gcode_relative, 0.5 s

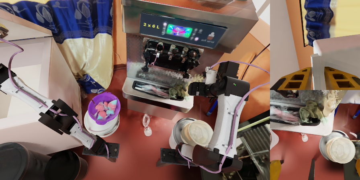R 272 -277 314, 49 -1 -87, -1 -100 1, 94. L 273 624 638, 75 31 58, 54 23 -81, 17. Camera -118 39 890, 53 3 -85, 9 -100 2

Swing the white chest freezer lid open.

T2 G91 G1 X25.4 Y7.9 Z23.8 A-1.0 B-3.2 C2.5 S15.7
